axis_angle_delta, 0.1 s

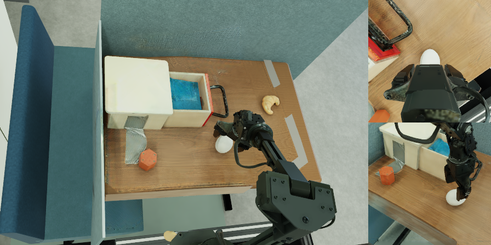R 287 -86 64, 13 -11 -99, -62 -78 0, 56. Camera -6 251 788, 41 -27 -87, -10 -96 25

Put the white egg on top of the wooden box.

position: 0.4 -0.3 -1.9; rotation: -0.70 -0.05 0.71 0.7
